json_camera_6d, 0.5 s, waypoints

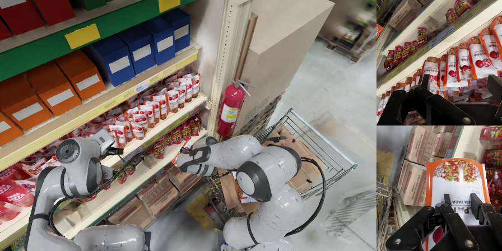R -17 196 1257, -37 34 87, -80 -60 -11, 36. L -350 113 939, -2 11 99, -100 -3 -2, 89. Camera 1133, 1 -57 -82
{"right": {"position": [-0.017, 0.196, 1.257], "rotation": [-0.479, 0.729, -0.488, -0.795, -0.596, -0.109], "gripper": 0.036}, "left": {"position": [-0.350, 0.113, 0.939], "rotation": [-0.032, 0.993, -0.113, -0.999, -0.034, -0.021], "gripper": 0.089}}

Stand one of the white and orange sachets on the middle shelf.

{"right": {"position": [-0.140, 0.162, 1.199], "rotation": [-0.049, 0.996, -0.078, -0.925, -0.074, -0.373], "gripper": 0.000}, "left": {"position": [-0.350, 0.113, 0.939], "rotation": [-0.031, 0.993, -0.113, -0.999, -0.034, -0.021], "gripper": 0.089}}
